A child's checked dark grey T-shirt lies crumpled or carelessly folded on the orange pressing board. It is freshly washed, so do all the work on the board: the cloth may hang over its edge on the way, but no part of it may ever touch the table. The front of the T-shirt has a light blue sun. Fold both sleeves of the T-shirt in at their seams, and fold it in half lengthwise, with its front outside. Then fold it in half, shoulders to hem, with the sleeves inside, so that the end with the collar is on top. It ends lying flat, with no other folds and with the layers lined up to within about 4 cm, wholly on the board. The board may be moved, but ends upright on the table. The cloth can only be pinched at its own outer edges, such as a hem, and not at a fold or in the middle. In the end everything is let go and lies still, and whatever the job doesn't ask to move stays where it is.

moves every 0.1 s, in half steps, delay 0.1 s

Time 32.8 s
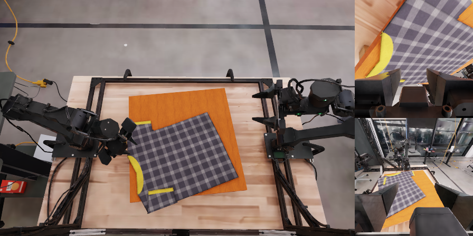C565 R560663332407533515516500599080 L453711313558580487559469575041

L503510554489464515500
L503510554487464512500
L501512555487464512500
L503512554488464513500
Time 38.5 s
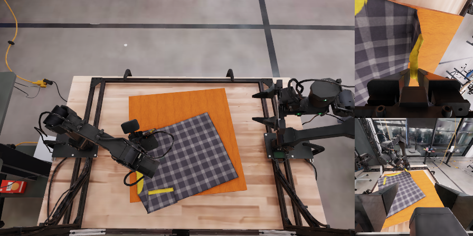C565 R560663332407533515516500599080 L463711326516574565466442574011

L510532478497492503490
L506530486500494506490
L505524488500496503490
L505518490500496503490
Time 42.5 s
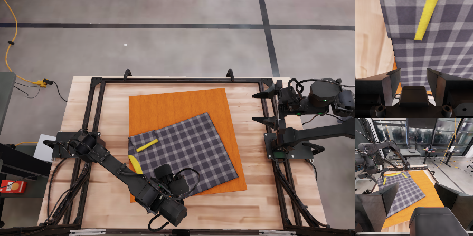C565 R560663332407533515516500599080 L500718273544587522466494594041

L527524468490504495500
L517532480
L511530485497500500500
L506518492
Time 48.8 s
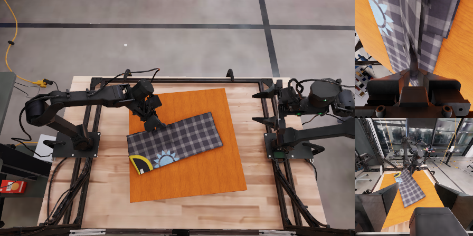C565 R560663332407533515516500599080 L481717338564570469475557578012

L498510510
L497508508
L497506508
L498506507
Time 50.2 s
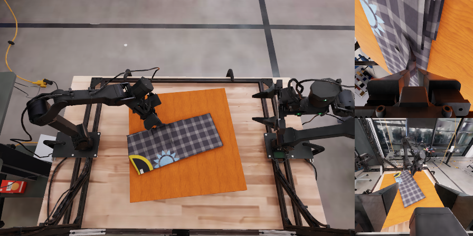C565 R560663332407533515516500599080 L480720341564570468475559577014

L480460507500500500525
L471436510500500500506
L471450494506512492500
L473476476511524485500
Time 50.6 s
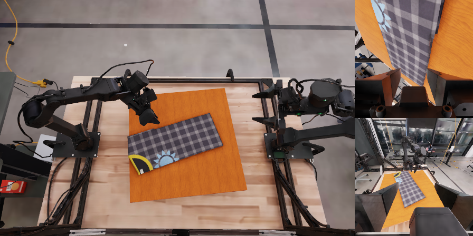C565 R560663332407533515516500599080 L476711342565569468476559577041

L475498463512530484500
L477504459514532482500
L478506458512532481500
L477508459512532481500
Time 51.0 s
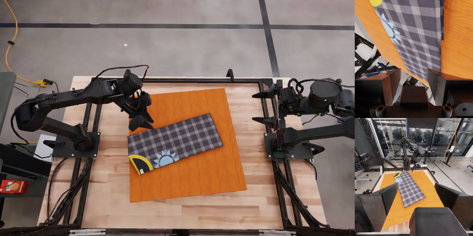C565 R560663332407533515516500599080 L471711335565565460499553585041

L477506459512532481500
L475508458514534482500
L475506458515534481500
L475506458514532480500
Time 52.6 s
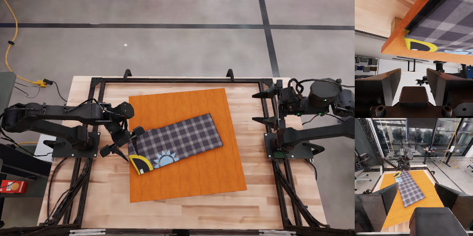C565 R560663332407533515516500599080 L452718303544555429584501554041

L496522493
L499520496
L500520500
L500518500
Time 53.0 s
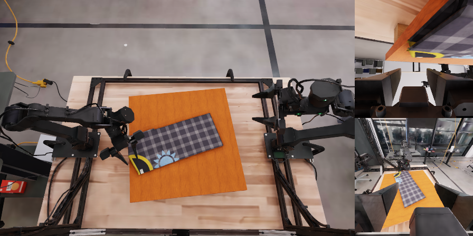C565 R560663332407533515516500599080 L451722301543555429586498551041

L500514500
L501512499
L501510499
L500508500
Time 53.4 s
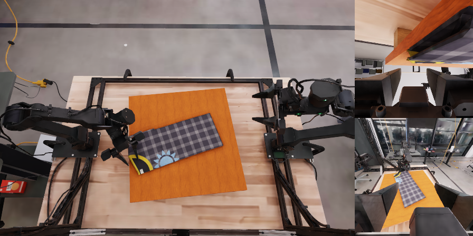C565 R560663332407533515516500599080 L451725301543555429586498551041

L500510500
L500510500
hold
hold
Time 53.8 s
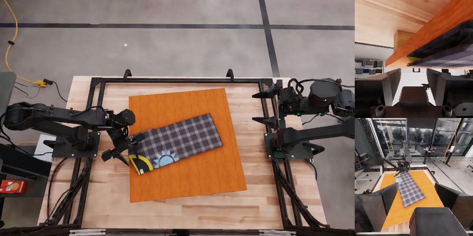C565 R560663332407533515516500599080 L451727301543555429586498551041

hold
hold
L500500500500500500460
L500500500500502500460
L500500500500500500472
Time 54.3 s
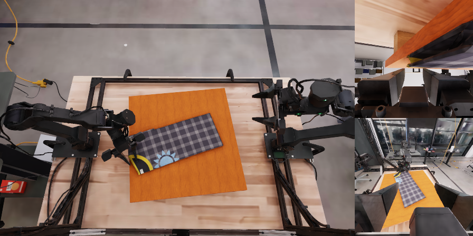C565 R560663332407533515516500599080 L451727301543555429586499551020

L500498500500500500489
L500500500500500500489
L501500501501500499489
hold
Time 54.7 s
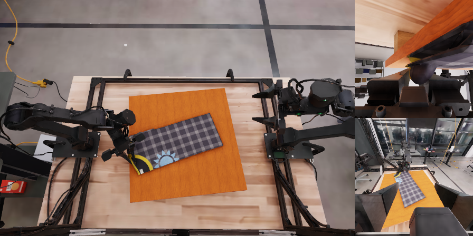C565 R560663332407533515516500599080 L451727301543555428586499551012

hold
hold
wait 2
L510496472499488501490
L520490444497478500490
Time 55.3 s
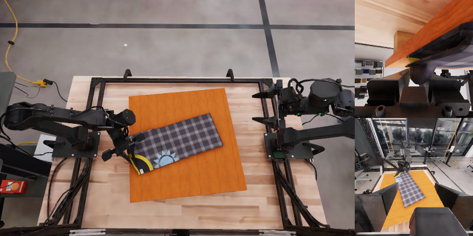C565 R560663332407533515516500599080 L451727301543555429586498551012

L519490446496476501490
L523492447497476500490
L527494441497474500490
L524496449499476501490
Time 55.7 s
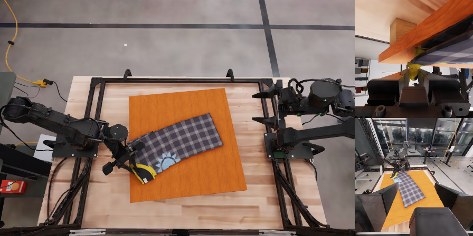C565 R560663332407533515516500599080 L455726291552555434579499561012

L527498452499476501490
L534498445499474501490
L528498453497476500490
L532500458499476501490
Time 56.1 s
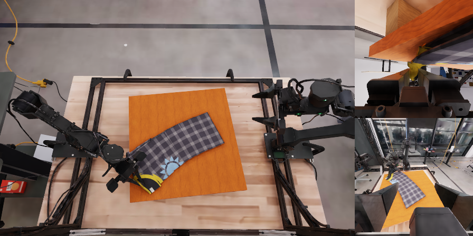C565 R560663332407533515516500599080 L461726280563555445566500575012

L540500448499474501490
L533498459499476501490
L536498462499476499490
L545500454500474500490
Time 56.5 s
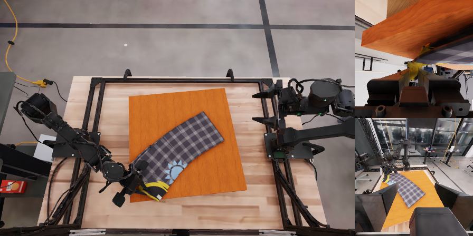C565 R560663332407533515516500599080 L468726270571555457551501586012

L536498462500478500490
L536498468499478501490
L540500470499478501490
L539500468497478500490
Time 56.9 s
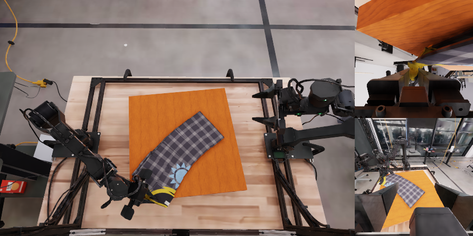C565 R560663332407533515516500599080 L475726264576556467540500592012

L521502481500488500490
L518500487500490500490
L521500487500488500490
L521500487500488500490
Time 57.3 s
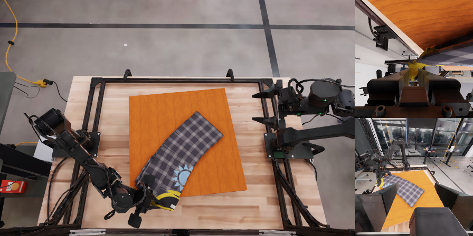C565 R560663332407533515516500599080 L481726259580555477528501596012

L516500488500492500490
L512500489500494500490
L510500491500494500490
L510500493
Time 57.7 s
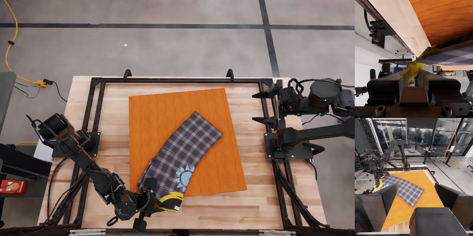C565 R560663332407533515516500599080 L484726257581555481522501598012

L509502495500494500490
L509500495
L507500493500496500490
L506500495
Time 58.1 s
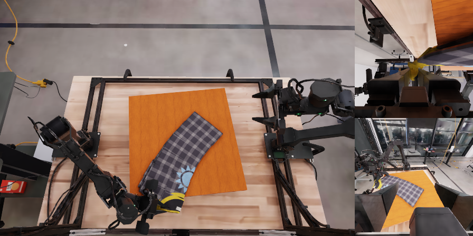C565 R560663332407533515516500599080 L486726256582555484519501598012

hold
hold
hold
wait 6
L487472525496514501490
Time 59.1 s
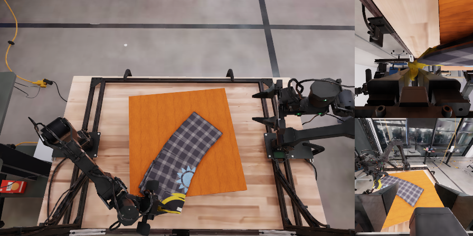C565 R560663332407533515516500599080 L487726255582555485518500598012

L476444548493530504490
L470430559490540504490
L470428559490540501490
L481424554490534504490
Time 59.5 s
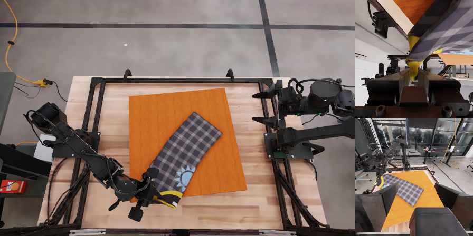C565 R560663332407533515516500599080 L482715264576556466537507593012

L492416548488528505490
L509408540487520506490
L521406535485514508490
L532410541485510508490
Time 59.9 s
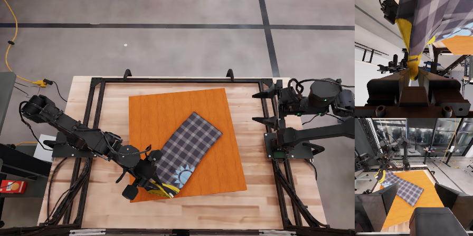C565 R560663332407533515516500599080 L482701273567555450550515585012

L537416550485510508490
L545426559487512509490
L550434565487512509490
L548452559490512509490
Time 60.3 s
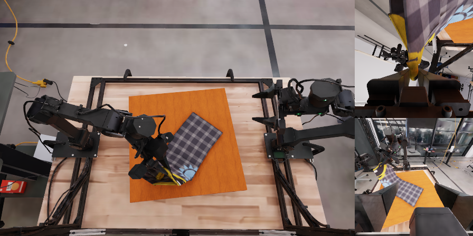C565 R560663332407533515516500599080 L491682285559553439555528579012

L544466552491510508490
L540474548493508507490
L541480552491506505490
L544484555490506507490
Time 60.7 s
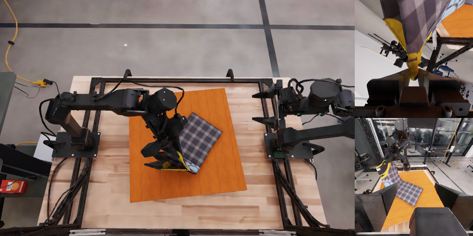C565 R560663332407533515516500599080 L500675296553552433557537573012

L544488552491506508490
L544496552494502505490
L544504552497500503490
L544508552497500503490
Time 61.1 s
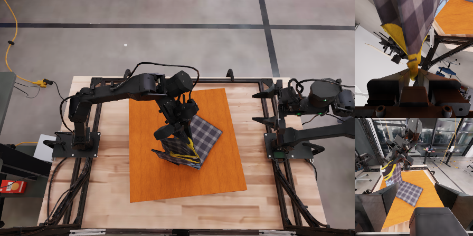C565 R560663332407533515516500599080 L508674305549550429558543570012

L540522548497502500490
L537534547495502497490
L536540543
L532546539
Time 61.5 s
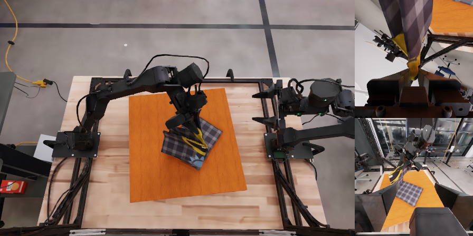C565 R560663332407533515516500599080 L517679317549548427557545568012

L528554534497500500490
L528558531
L527560530497500503490
L525558528
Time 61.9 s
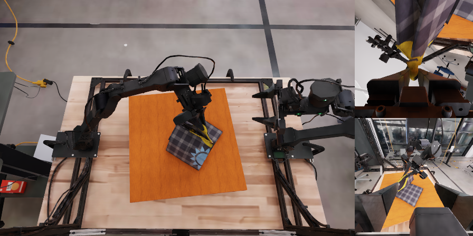C565 R560663332407533515516500599080 L523690324549547426557547567012

L523554525497500500490
L515536516
L509530510497502503490
L508528509
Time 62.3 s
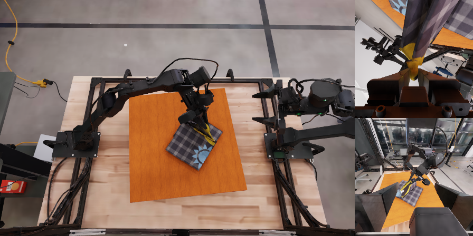C565 R560663332407533515516500599080 L527700328548546426556549567012

L508530509
L507526507499500501490
L505520506
L504516504
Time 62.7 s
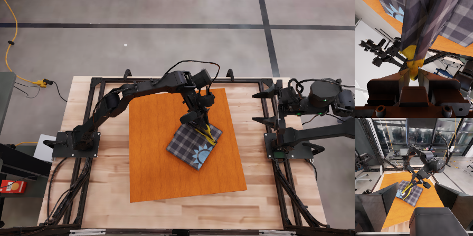C565 R560663332407533515516500599080 L528705330547546425556550566012

L503512503
L503510503499500501490
L503510503
L503510500
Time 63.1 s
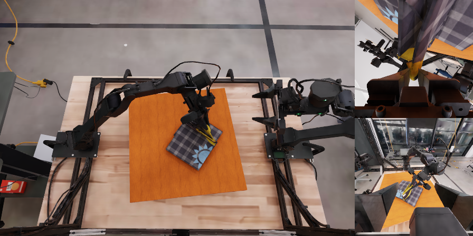C565 R560663332407533515516500599080 L529708330547546425556551566012

L503510503
L501508501
hold
hold
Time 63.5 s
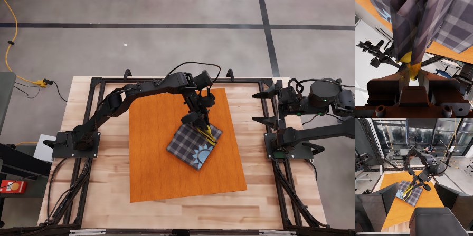C565 R560663332407533515516500599080 L529709331547546425556551566012

hold
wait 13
L501504501501500501519
L503510503501500501519
L507512507500500500516
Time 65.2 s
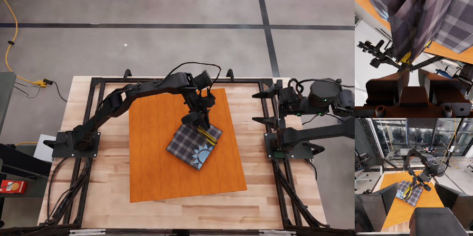C565 R560663332407533515516500599080 L529710331547546424556551566020

L509514510
L520512525502492496500
L529512536503486495500
L539510546505482493500
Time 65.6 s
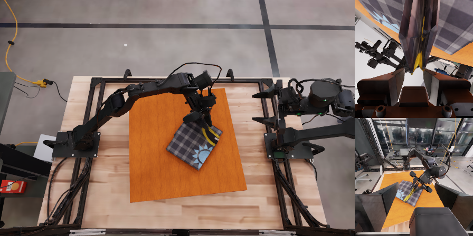C565 R560663332407533515516500599080 L532713334549546426555550567029

L543508550507480493500
L544496552509476492500
L541482552509474489500
L526470544511470488500
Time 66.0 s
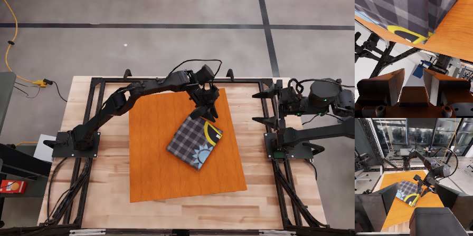C565 R560663332407533515516500599080 L540714344562547437546544577029

L509460535512468489500
L471470515514476498500
L440482502512482505500
L442494495511488506500
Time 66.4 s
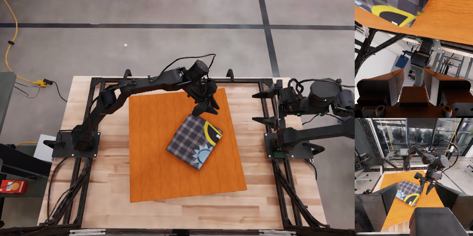C565 R560663332407533515516500599080 L539708350574549454532535588029

L442494495510488505500
L434492492511486506500
L434492492509486508500
L434492492509486508500
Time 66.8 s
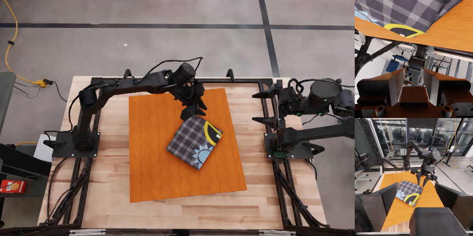C565 R560663332407533515516500599080 L528706349575554463525530592029

L430494490511488506500
L433496491511488506500
L433494491511488506500
L430492493511486506500
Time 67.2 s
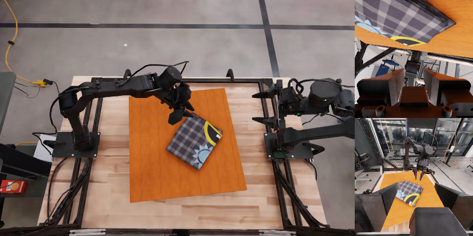C565 R560663332407533515516500599080 L514705347575560473515523596029

L432494493511486506500
L432494493511486506500
L430494490509486508500
L434494492508488506500
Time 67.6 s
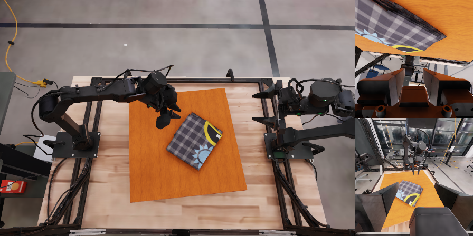C565 R560663332407533515516500599080 L499703345574566487504515599029

L434494492511488506500
L434492492511488506500
L437494492510486505500
L460496498505492503500
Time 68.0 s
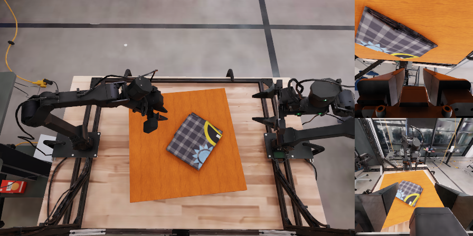C565 R560663332407533515516500599080 L485701343572569498496508600029

L468498497505494503500
L468496497505494503500
L469496495505494503500
L473498497503494503500
